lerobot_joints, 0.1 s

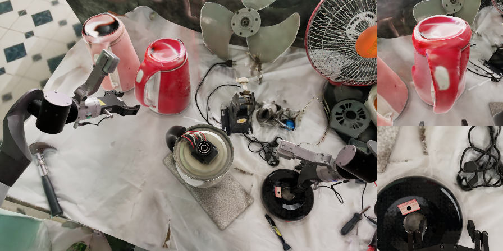R joints 37 54 -58 -82 4 30 59, 409 -288 33, 7 25 -97, 96 -27 0, 71. L joints -16 54 24 -98 -46 46 -13, 512 259 167, 61 -36 -71, -51 -86 0, 65. Camera 129 1 901, 42 8 -91, 18 -98 0
{"right_j1.pos": 36.7, "right_j2.pos": 54.5, "right_j3.pos": -57.7, "right_j4.pos": -82.1, "right_j5.pos": 3.5, "right_j6.pos": 29.6, "right_j7.pos": 58.8, "right_grip.pos": 100, "left_j1.pos": -16.5, "left_j2.pos": 53.6, "left_j3.pos": 24.0, "left_j4.pos": -98.4, "left_j5.pos": -46.0, "left_j6.pos": 46.1, "left_j7.pos": -13.1, "left_grip.pos": 91}

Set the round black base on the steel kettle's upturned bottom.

{"right_j1.pos": 36.4, "right_j2.pos": 54.3, "right_j3.pos": -57.8, "right_j4.pos": -82.0, "right_j5.pos": 3.5, "right_j6.pos": 29.6, "right_j7.pos": 58.4, "right_grip.pos": 42, "left_j1.pos": -16.5, "left_j2.pos": 53.6, "left_j3.pos": 24.0, "left_j4.pos": -98.4, "left_j5.pos": -46.0, "left_j6.pos": 46.1, "left_j7.pos": -13.1, "left_grip.pos": 93}
